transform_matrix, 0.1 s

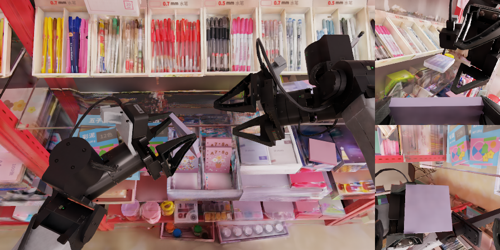R 292 -83 328, 16 87 -46, 1 -47 -88, 97. L 271 17 324, 56 -83 8, -82 -53 23, 73. Camera 5 8 712, 57 -2 -82, -2 -100 1
right matrix: 0.986 0.007 0.165 0.292 -0.143 -0.467 0.873 -0.083 0.083 -0.884 -0.460 0.328; gripper: 0.097
left matrix: 0.147 -0.818 0.556 0.271 0.192 -0.528 -0.827 0.017 0.970 0.228 0.080 0.324; gripper: 0.073

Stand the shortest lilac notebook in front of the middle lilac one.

right matrix: 0.970 0.029 0.240 0.284 -0.180 -0.577 0.797 -0.114 0.161 -0.816 -0.555 0.297; gripper: 0.098
left matrix: 0.177 -0.706 0.685 0.276 0.148 -0.669 -0.728 0.023 0.973 0.230 -0.014 0.293; gripper: 0.067
